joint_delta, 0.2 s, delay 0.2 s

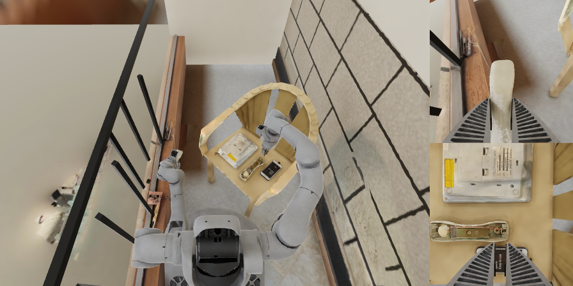R joints 49 -38 -114 -65 53 -66 48, 597 -318 174, 4 0 -100, 68 -73 2, 16. L joints 43 -13 -1 -110 82 61 -67, 592 250 97, 60 2 -80, -28 -93 -24, 34. Camera -132 14 1352, 57 -2 -82, -2 -100 1

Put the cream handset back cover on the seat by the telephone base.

R500500500500500500500501 L596536563395412465536495
